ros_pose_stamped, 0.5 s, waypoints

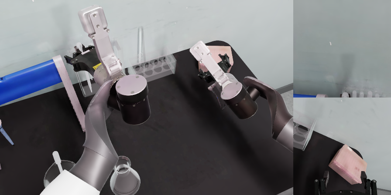R 684 -322 105, 85 -22 -47, 9 -83 55, 70. L 704 73 287, 93 28 -26, 29 -96 0, 7. Camera 183 73 796, 53 -18 -83, -32 -95 0
right_pose: {position: {x: 0.6840, y: -0.3225, z: 0.1047}, orientation: {x: 0.839, y: 0.179, z: 0.459, w: 0.231}}
right_gripper: {position: 0.0701}
left_pose: {position: {x: 0.7044, y: 0.0731, z: 0.2866}, orientation: {x: -0.785, y: -0.114, z: -0.602, w: 0.090}}
left_gripper: {position: 0.0074}

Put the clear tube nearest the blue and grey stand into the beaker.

right_pose: {position: {x: 0.6841, y: -0.3224, z: 0.1048}, orientation: {x: 0.839, y: 0.179, z: 0.459, w: 0.231}}
right_gripper: {position: 0.0706}
left_pose: {position: {x: 0.5229, y: 0.1141, z: 0.3599}, orientation: {x: -0.789, y: 0.065, z: -0.607, w: -0.067}}
left_gripper: {position: 0.0000}
